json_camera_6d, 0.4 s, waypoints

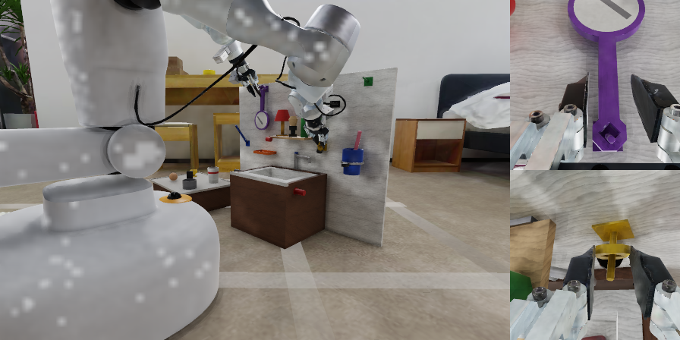R 252 -96 1060, 34 50 79, 68 45 -58, 24. L 9 -330 1218, 46 67 58, -70 -13 71, 31. Camera 448, 0 -98 -18
{"right": {"position": [0.252, -0.096, 1.060], "rotation": [0.650, -0.736, 0.191, 0.681, 0.452, -0.576], "gripper": 0.024}, "left": {"position": [0.009, -0.330, 1.218], "rotation": [-0.547, 0.731, -0.408, -0.697, -0.128, 0.705], "gripper": 0.031}}

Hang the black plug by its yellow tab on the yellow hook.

{"right": {"position": [0.251, -0.092, 1.061], "rotation": [0.647, -0.734, 0.206, 0.686, 0.444, -0.576], "gripper": 0.037}, "left": {"position": [0.010, -0.291, 1.201], "rotation": [-0.627, 0.708, -0.326, -0.596, -0.166, 0.786], "gripper": 0.038}}
